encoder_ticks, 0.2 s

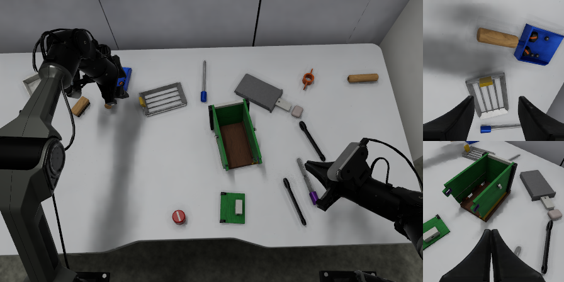R joints -17 67 -19 -99 -48 54, 250 -210 156, 58 63 -52, 73 -68 -1, 0. L joints -1 126 -109 -14 66 -93, 490 235 112, 22 -21 -95, 97 17 19, 50. Camera 9 2 853, 40 0 -92, -1 -100 -1
1850,2809,1831,925,1503,2662,0,2034,3486,811,1894,2798,988,50

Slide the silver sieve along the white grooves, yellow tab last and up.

1848,2806,1838,920,1507,2658,0,2060,3517,821,1813,2794,1015,50
